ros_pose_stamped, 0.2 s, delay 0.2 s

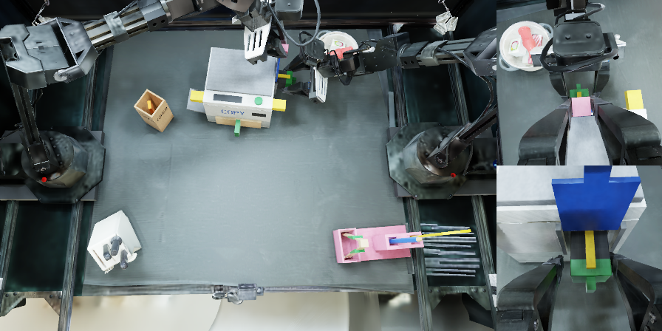R 206 -106 78, 8 82 -56, 99 -10 -1, 46. L 212 -88 212, -8 -64 -76, -99 12 0, 18. Camera -236 -4 906, 25 0 -97, -1 -100 0
right_pose: {position: {x: 0.2064, y: -0.1061, z: 0.0785}, orientation: {x: -0.657, y: -0.590, z: -0.347, w: 0.316}}
right_gripper: {position: 0.0458}
left_pose: {position: {x: 0.2123, y: -0.0883, z: 0.2118}, orientation: {x: 0.622, y: -0.703, z: 0.228, w: 0.257}}
left_gripper: {position: 0.0178}

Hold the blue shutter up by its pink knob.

right_pose: {position: {x: 0.2065, y: -0.1227, z: 0.0789}, orientation: {x: -0.644, y: -0.579, z: -0.371, w: 0.335}}
right_gripper: {position: 0.0518}
left_pose: {position: {x: 0.2123, y: -0.0883, z: 0.2118}, orientation: {x: 0.622, y: -0.704, z: 0.228, w: 0.257}}
left_gripper: {position: 0.0000}
